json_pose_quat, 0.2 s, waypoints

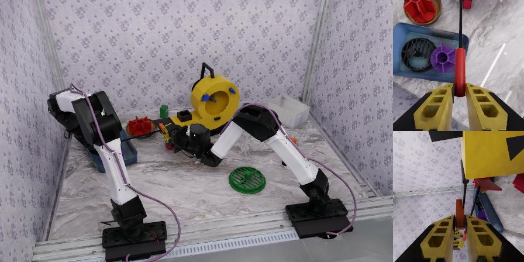R 403 169 128, 78 63 3, -4 10 -99, 14. L 331 419 140, 23 -41 -88, -87 -50 1, 18. Camera -735 226 941, 80 -13 -58, -16 -99 0
{"right": {"position": [0.403, 0.169, 0.128], "rotation": [0.663, -0.612, 0.331, -0.278], "gripper": 0.014}, "left": {"position": [0.331, 0.419, 0.140], "rotation": [0.127, 0.841, -0.484, 0.208], "gripper": 0.018}}

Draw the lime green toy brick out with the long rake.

{"right": {"position": [0.404, 0.168, 0.130], "rotation": [0.665, -0.612, 0.329, -0.274], "gripper": 0.000}, "left": {"position": [0.333, 0.420, 0.140], "rotation": [0.134, 0.836, -0.490, 0.208], "gripper": 0.000}}
